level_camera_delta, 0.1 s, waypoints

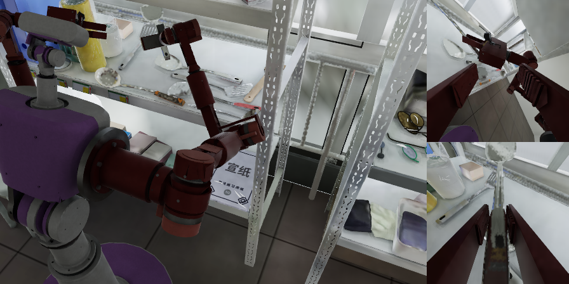R -194 748 1268, -21 54 82, 95 -7 29, 22. L -369 636 1138, 97 22 11, 24 -80 -55, 52. Base. Head 0 46. Camera 867, 0 71 70, 100 0 0

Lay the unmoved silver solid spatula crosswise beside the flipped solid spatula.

R549462499518487492478 L500500500499500500500 B500500500 E500500
